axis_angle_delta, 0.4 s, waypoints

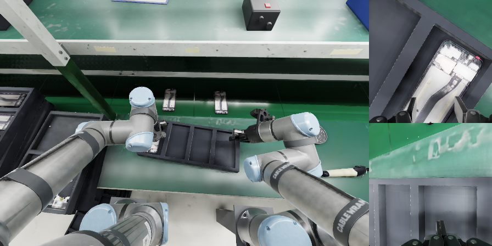R 356 -183 79, 15 52 -84, -10 -84 -54, 0. L 364 190 66, 1 9 -100, -42 90 8, 51. Camera 80 -2 762, 45 6 -89, 6 -100 -3

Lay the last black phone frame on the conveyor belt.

right position: -4.4 -4.4 -2.0; rotation: -0.74 0.63 0.24 9.1
left position: -0.1 -0.8 -0.3; rotation: 0.14 0.11 -0.98 32.9; gripper: 5.8
